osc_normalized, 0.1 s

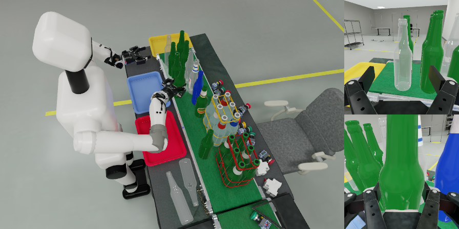R 478 184 221, 74 65 -17, 64 -76 -13, 67. L 333 472 230, 98 20 0, 20 -98 0, 88. Camera 227 -661 1215, 13 53 -84, 97 -23 0

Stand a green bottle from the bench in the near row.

[0.032, 0.064, -0.051, -0.049, -0.046, 0.015, 0.42, 0.000, 0.000, 0.000, 0.000, 0.000, 0.000, -1.00]
